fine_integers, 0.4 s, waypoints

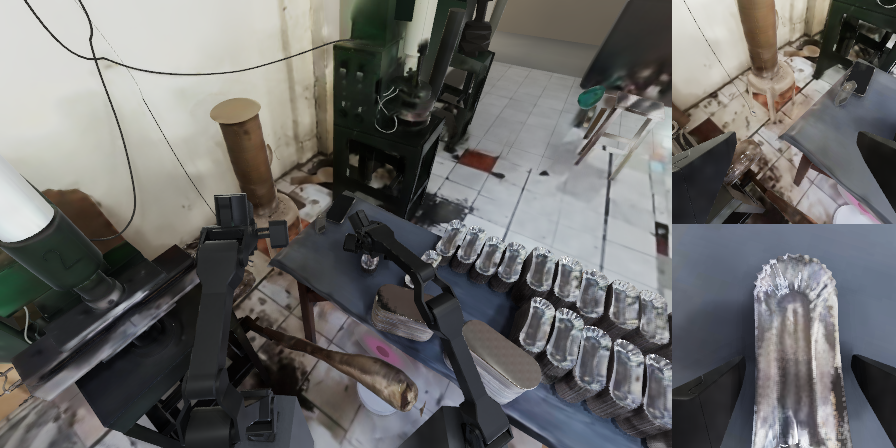R 531 -20 50, 54 -12 -84, -21 -98 1, 75. L 347 308 333, 79 15 -60, 18 -98 -1, 86. Camera -128 68 871, 69 4 -72, 6 -100 -1
53078,-1980,5023,29282,-3119,8764,7468,34748,30784,33257,-27240,-2385,-13630,8600

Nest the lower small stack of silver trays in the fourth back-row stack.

53139,-1896,5009,29284,-3108,8775,5631,34742,30780,33267,-27246,-2363,-13636,8600
